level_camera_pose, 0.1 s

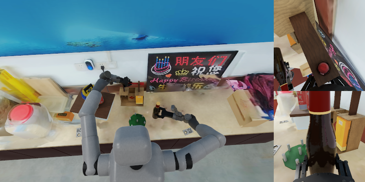R 153 1118 519, -95 9 30, 31 0 95, 57. L -71 975 723, 70 68 23, 5 -36 93, 14. Camera 1249, -2 83 55, 100 2 0
R538779380405509530531500595057 L482744431570568523505464593014

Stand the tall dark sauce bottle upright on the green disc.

R538780380405508530531500595016 L482744431570568523504464593000
